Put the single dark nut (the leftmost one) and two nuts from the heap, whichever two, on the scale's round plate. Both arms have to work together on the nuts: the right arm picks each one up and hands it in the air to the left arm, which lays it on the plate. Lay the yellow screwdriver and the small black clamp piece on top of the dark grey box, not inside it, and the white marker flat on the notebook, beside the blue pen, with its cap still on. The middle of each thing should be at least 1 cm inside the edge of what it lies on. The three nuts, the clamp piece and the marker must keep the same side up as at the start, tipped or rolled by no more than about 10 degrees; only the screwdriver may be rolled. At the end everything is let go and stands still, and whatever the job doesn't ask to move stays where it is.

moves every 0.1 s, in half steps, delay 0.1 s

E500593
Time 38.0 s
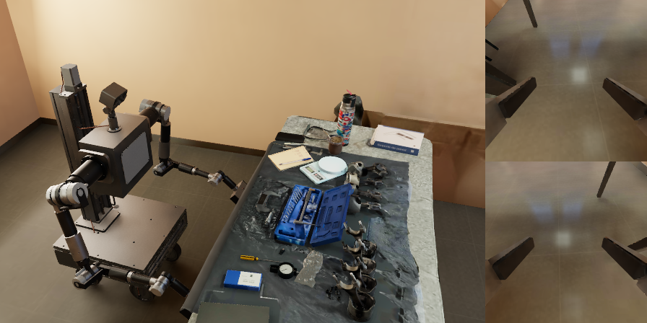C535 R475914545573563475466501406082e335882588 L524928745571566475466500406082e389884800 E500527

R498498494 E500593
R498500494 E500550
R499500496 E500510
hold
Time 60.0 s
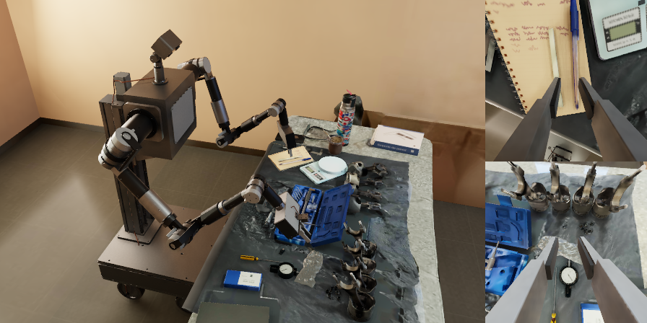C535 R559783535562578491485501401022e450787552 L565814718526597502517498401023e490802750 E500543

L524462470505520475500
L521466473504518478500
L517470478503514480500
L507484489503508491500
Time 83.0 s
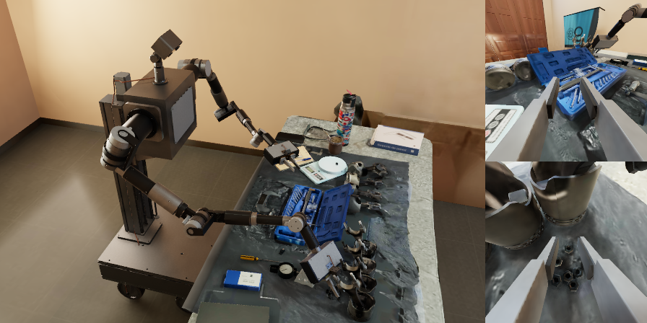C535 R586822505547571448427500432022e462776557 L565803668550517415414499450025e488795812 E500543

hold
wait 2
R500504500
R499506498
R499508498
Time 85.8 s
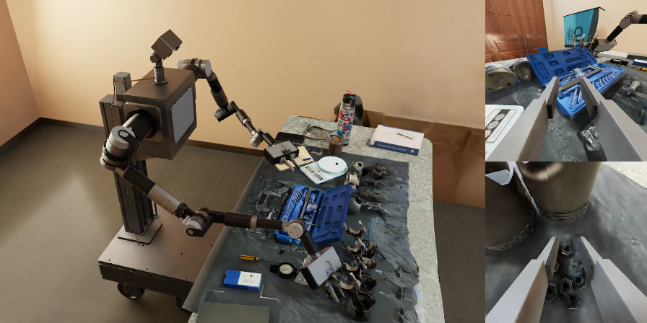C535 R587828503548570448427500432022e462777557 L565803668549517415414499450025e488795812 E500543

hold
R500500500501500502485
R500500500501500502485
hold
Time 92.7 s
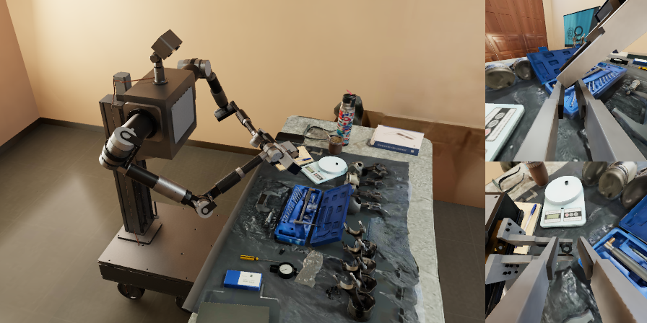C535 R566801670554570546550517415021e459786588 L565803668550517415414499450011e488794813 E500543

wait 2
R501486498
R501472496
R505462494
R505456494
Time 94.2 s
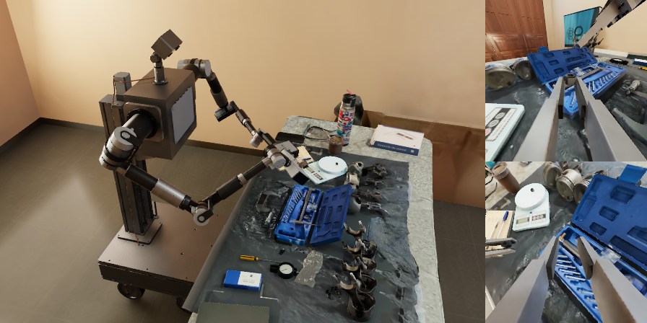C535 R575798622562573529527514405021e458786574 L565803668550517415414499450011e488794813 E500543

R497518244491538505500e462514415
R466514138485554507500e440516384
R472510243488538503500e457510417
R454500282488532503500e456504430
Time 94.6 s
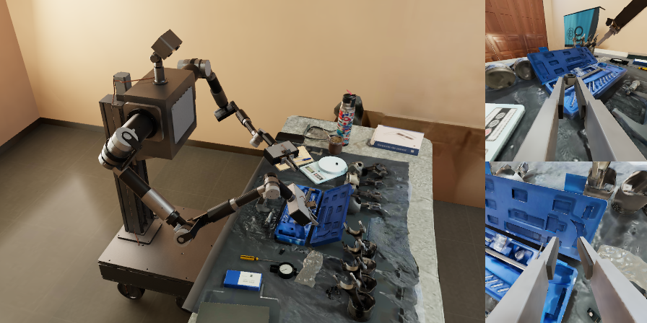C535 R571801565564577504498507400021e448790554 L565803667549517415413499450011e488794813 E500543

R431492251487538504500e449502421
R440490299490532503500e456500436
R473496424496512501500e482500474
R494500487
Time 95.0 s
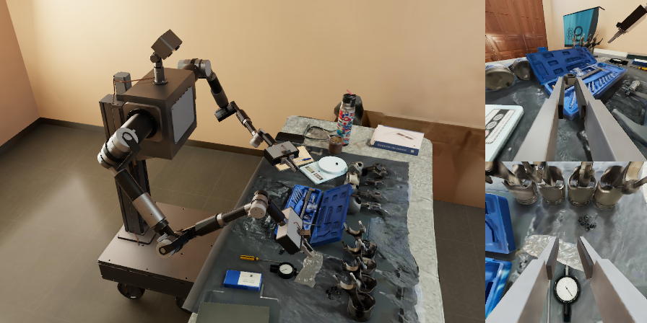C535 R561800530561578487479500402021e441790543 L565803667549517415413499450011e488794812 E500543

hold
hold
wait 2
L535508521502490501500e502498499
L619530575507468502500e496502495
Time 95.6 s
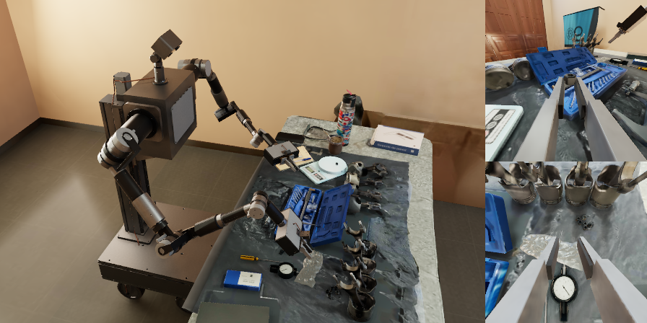C535 R561800531561578487480500402021e441790542 L567804669551518416415499448011e488795812 E500543

L701548646507442504500e490510488
L727554701506428507500e487512485
L689546706504432505500e489512484
L615528647501454502500e491508490
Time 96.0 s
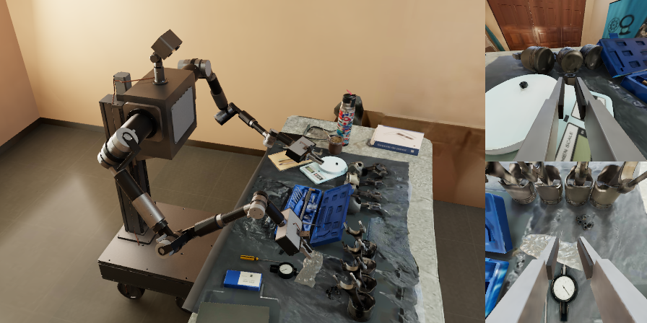C535 R561800531561578487480500402021e441790542 L610815707583524450448500414011e486796810 E500543

L543510560500482500500e496504495
L507500510
hold
hold
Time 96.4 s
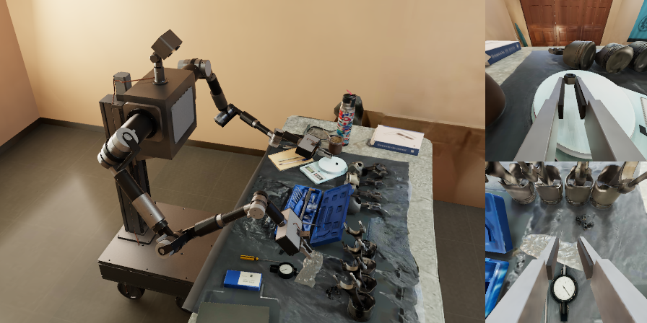C535 R561800531561578487480500402021e441790542 L615816714587524457455500411011e485797809 E500543

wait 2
L500508500
L502518499
L502518499
L501516502
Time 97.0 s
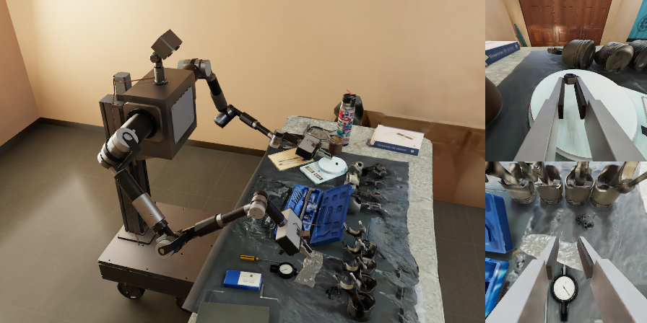C535 R561800531561578487480500402021e441790542 L616817714587524456455500411011e485798808 E500543

L500512500
L500510500
L500504500500500500514
L500500500500500500514
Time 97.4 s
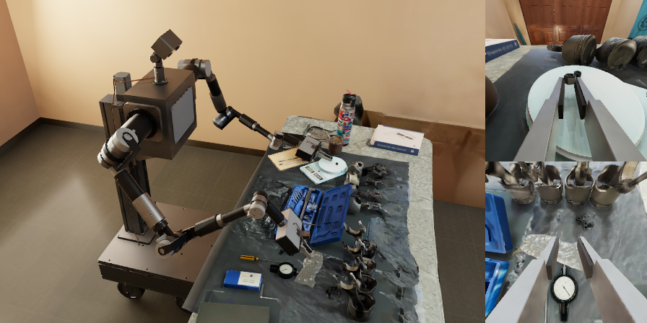C535 R561800531561578487480500402021e441790542 L616820714587524456455500411015e484800806 E500543

L500500500500500500505
hold
hold
hold
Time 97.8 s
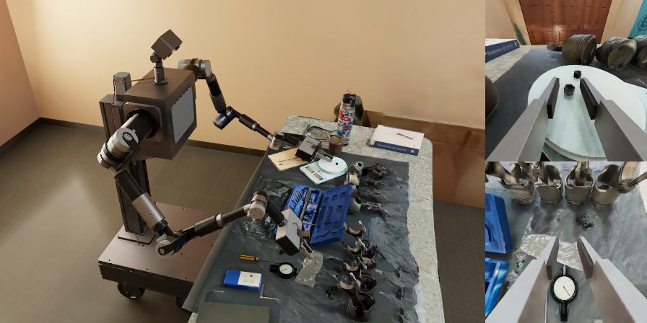C535 R561800531561578487480500402021e441790542 L616820714587524456455500411025e484799807 E500543

L493478504
L485458507
L474446512
L465444517
L479468513
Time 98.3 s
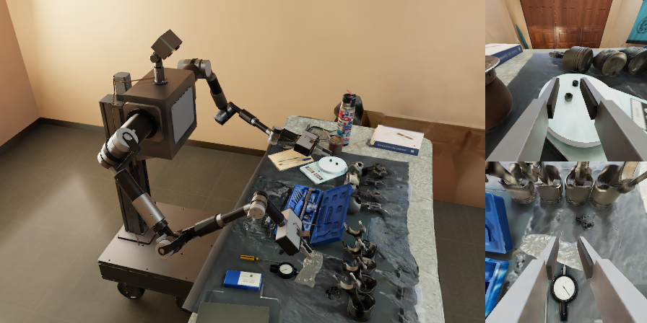C535 R561800531561578487480500402021e441790542 L611809716587523456455499411025e485795813 E500543

L494492502
hold
hold
hold
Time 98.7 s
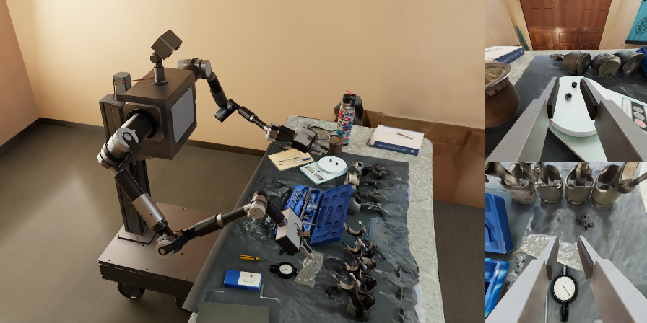C535 R561800531561578487480500402021e441790542 L610808717587524456455500411025e485793816 E500543

hold
L454498428500522500500e506498498
L339488283498568499500e517498489
L367488329498554499500e513500488
L327472326492558494500e514502483
L307462328489562493500e514502483
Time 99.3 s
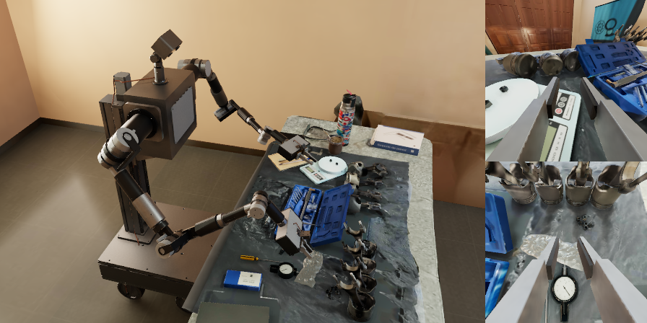C535 R561800531561578487480500402021e441790542 L580805680562520424422500437025e487794814 E500543

L385478407493534498500e507502489
L479496485500506500500
hold
hold
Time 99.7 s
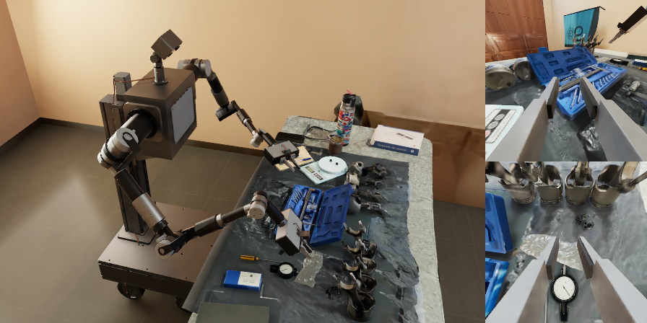C535 R561800531561578487480500402021e441790542 L565803668549517415414500450025e489794813 E500543

hold
hold
R508504491502504499500e505496503
R531520470504520499500e520492511
R553540448504538499500e537484525
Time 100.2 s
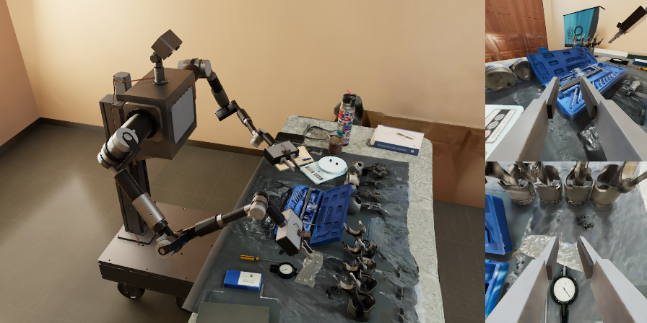C535 R564802527561578484473502404021e443789544 L565803668549517415414500450025e489793813 E500543

R568554440504548499500e551476537
R570562441499552498500e559470545
R567562451494548495500e558466547
R559558466492540494500e554466548
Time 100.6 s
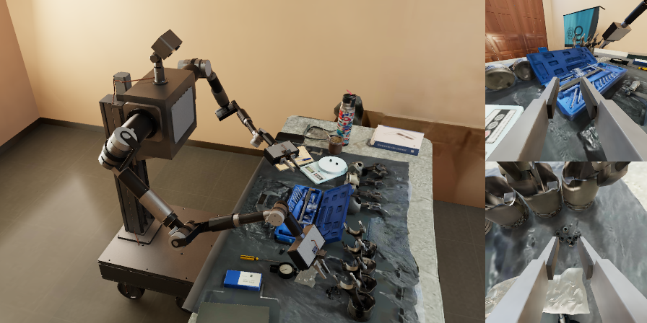C535 R576813515554577465443502418021e452785551 L565803668549517415414500450025e489793813 E500543

R546548480490532495500e547468544
R536532493490520495500e536472535
R523516501494510495500e521484521
R509506502e509492508
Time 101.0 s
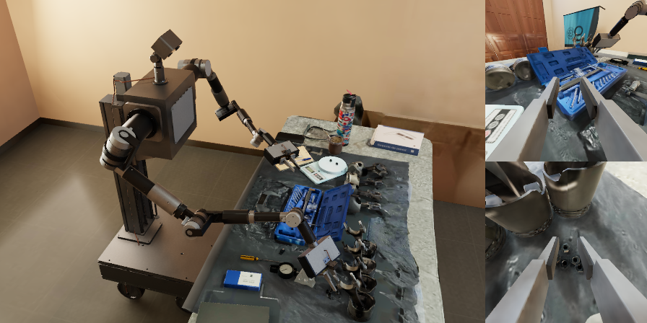C535 R585822511548571448426500432021e461779558 L565803668550517415414500450025e489793813 E500543

hold
hold
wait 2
R500504500
R501508498
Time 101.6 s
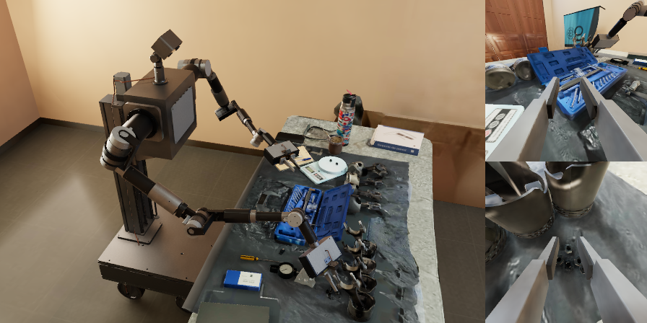C535 R586823511548571448426500432021e462779559 L565803668550517415414500450025e489793813 E500543

R501510496
R501508496
R501508498499500502500
R501506498
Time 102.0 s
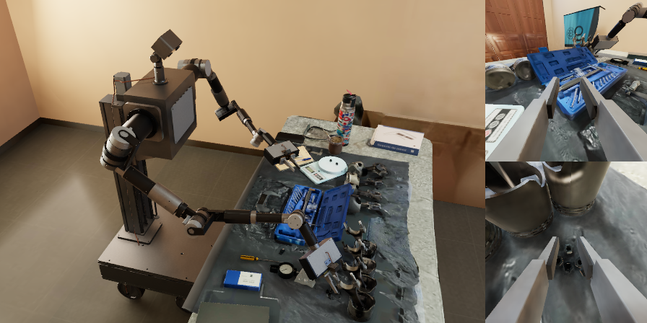C535 R586825510547571448426500432021e462778559 L565803668550517415414500450025e489793813 E500543

hold
hold
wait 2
R500506500
R501510502501500498500
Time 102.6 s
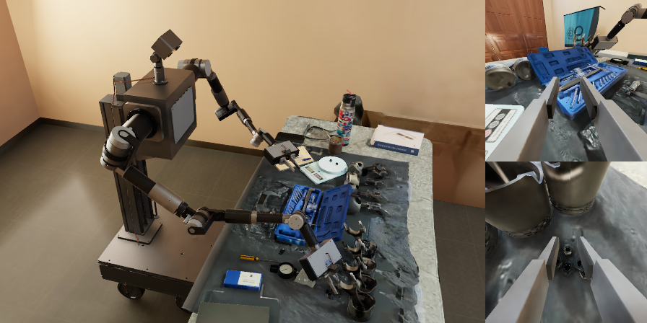C535 R586825510547571448426499432021e462778559 L565803668550517415414500450025e489793813 E500543

R501508502
R498508501
R498508501
R500508500
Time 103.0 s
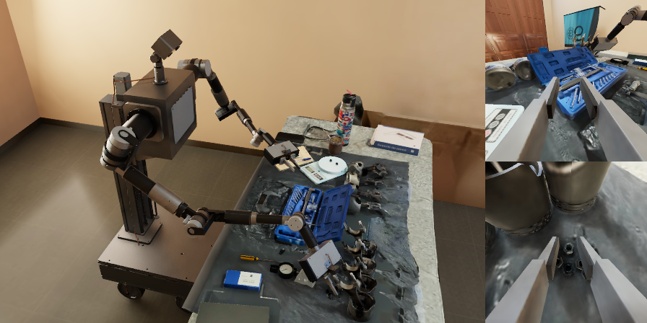C535 R586827510548571448426500432021e462778559 L565803668550517415414500450025e489793813 E500543

R500508500
R499508498
R500506500
hold
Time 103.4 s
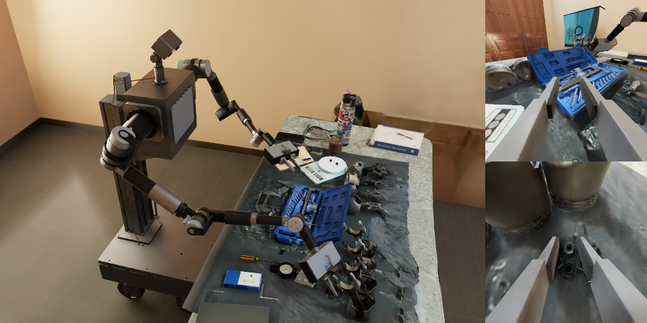C535 R587828510548571448426501432021e462779559 L565803668550517415414500450025e489793813 E500543

hold
hold
hold
R498500501500500500486
R498500501500500500486
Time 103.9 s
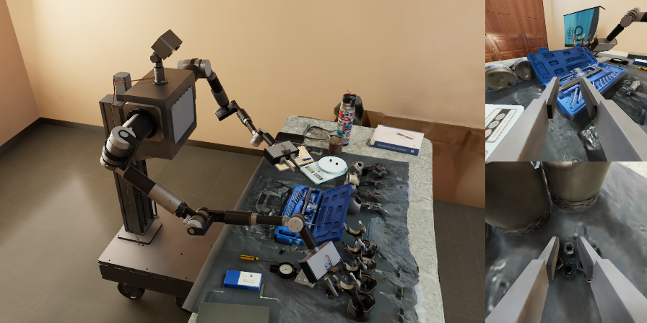C535 R587828510548570448426500432016e462779559 L565803668550517415414500450025e489793813 E500543

hold
hold
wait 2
R497478503
R493456506500498500500
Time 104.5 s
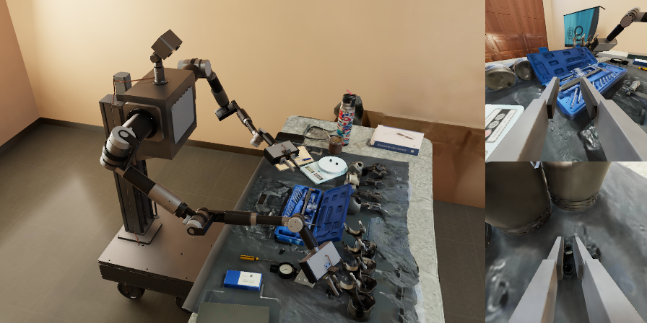C535 R586828510548571448426500432010e461779559 L565803668550517415414500450025e489793813 E500543

R476440526503488503500
R459434544504478505500
R445438548504476505500
R438442545504478505500
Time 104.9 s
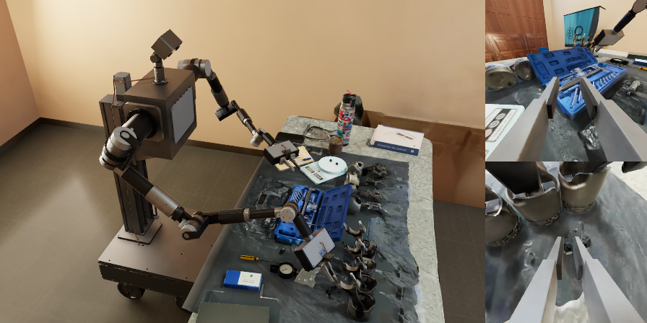C535 R579814520552574457436500423010e455785558 L565803668550517415414500449025e489793813 E500543

R435442542504478505500
R433442543504476505500
R440448537503478503500
R446454531503482503500
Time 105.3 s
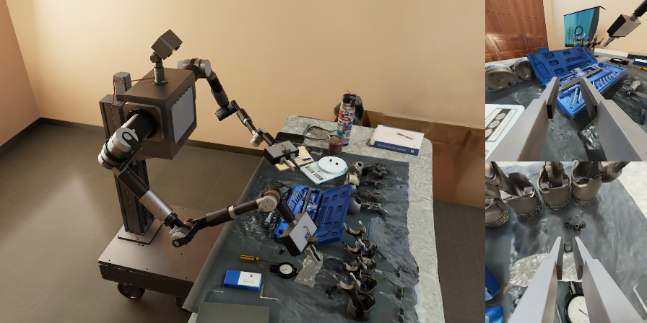C535 R565803529555577469450500413010e449790556 L565803668550517415414500449025e489793813 E500543

R471474515502492501500
R494490502
hold
hold
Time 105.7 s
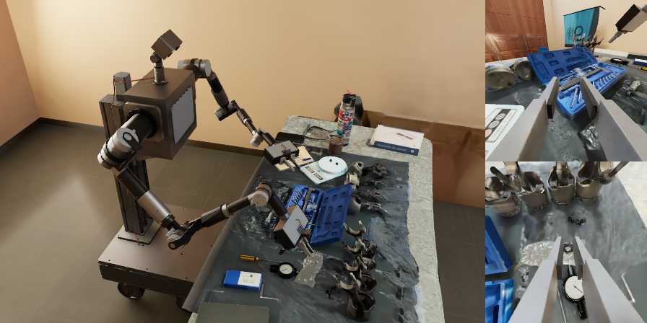C535 R562799531556578472454501411010e448791557 L565803668550517415414500450025e489793813 E500543

hold
R522504560502486499500e509500516
R570514719508450498500e528498560
R593514908515412495500e548492613
R553504787511442497500e533492580
R517486827513436494500e530486591
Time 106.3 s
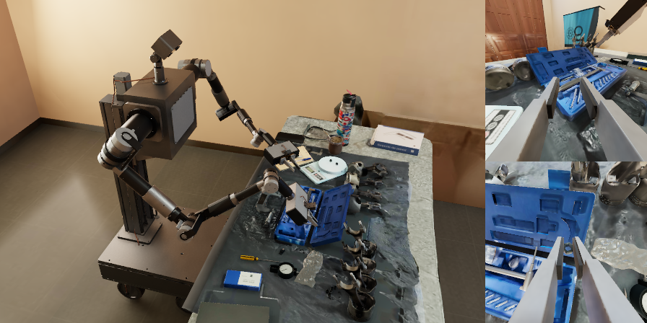C535 R575801588563577503495509400010e453790570 L565803669550517415414500449025e490793813 E500543

R508488738510452493500e519490565
R471476814512438492500e521484590
R475482712509458495500e516486560
R450474736509454495500e513482571
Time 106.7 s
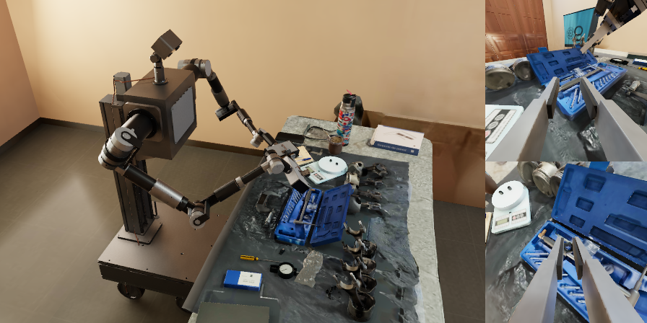C535 R572798645559573535535516408010e457788584 L565803668550517415414500449025e489793813 E500543

R450474705508458493500e510484562
R465484619505478496500e505490538
R494494521
hold
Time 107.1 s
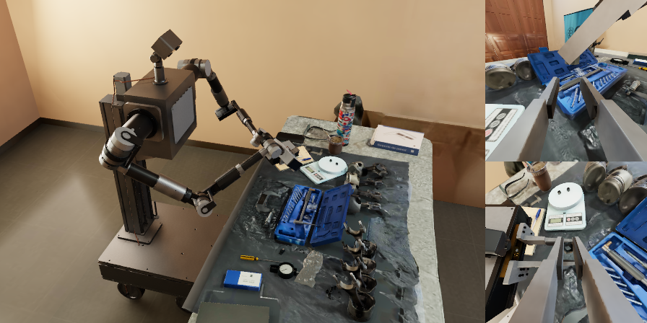C535 R566795670554569548551518416010e459786593 L565803668550517415414500449025e489793813 E500543

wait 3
R500510500
R498518501
R498518501
R498510501e504498480
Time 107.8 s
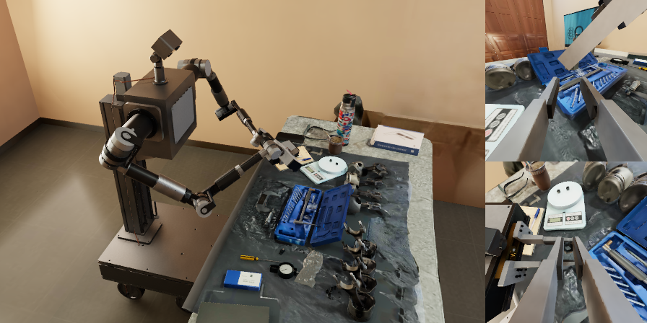C535 R566797670554569547550519416010e458786592 L565803668550517415414500449025e489793813 E500543

R498508501e508494477
R501508498
R500510500498498501500
R500508500
